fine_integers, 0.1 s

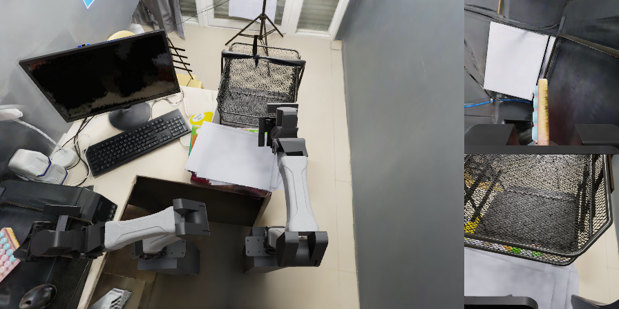R 334 -213 217, 73 0 -68, 0 -100 0, 74. L -41 526 241, 17 96 -23, 20 -26 -94, 16. Camera -121 -48 984, 46 -2 -89, -2 -100 1
33417,-21286,21735,28782,30,12531,7400,-4060,52567,24109,-18116,-684,-3009,1561

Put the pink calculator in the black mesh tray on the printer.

33419,-21280,21722,28795,33,12511,7400,-4467,54406,24066,-17478,-806,-2803,0
